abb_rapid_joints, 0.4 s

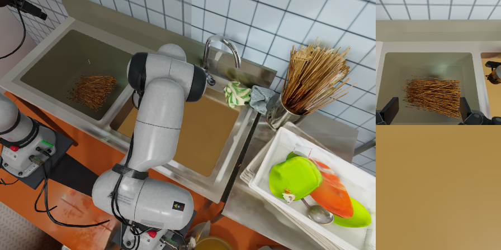R joints 14 60 15 -106 -30 158 59, 468 -3 69, -8 0 -100, -15 -99 2, 81. L joints 4 -63 8 -160 3 124 8, 348 360 651, 48 -2 -88, -1 -100 2, 90. Camera -29 -447 1208, 39 21 -90, 47 -88 0
T_ROB_R: MoveAbsJ [14.2,60.0,14.9,-106.0,-29.7,157.9,58.7], vmax, fine, tool0;
T_ROB_R: g_MoveTo 81.3;
T_ROB_L: MoveAbsJ [3.5,-63.4,8.0,-160.1,2.7,124.3,7.6], vmax, fine, tool0;
T_ROB_L: g_MoveTo 89.6;

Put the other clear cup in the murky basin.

T_ROB_R: MoveAbsJ [7.8,40.5,18.2,-122.7,-28.7,154.5,56.5], vmax, fine, tool0;
T_ROB_R: g_MoveTo 82.0;
